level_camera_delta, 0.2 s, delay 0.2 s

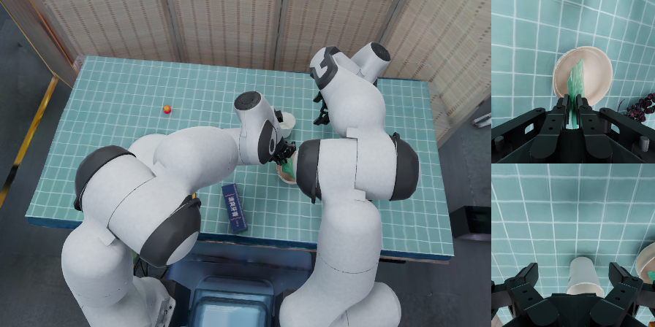R 254 1040 658, -34 94 2, -7 -1 -100, 85. L 125 1031 468, 35 94 -7, 94 -34 7, 8. Camera 1160, 1 91 40, 100 -1 0

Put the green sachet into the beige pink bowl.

R500500498500500500501 L503535505498501502492
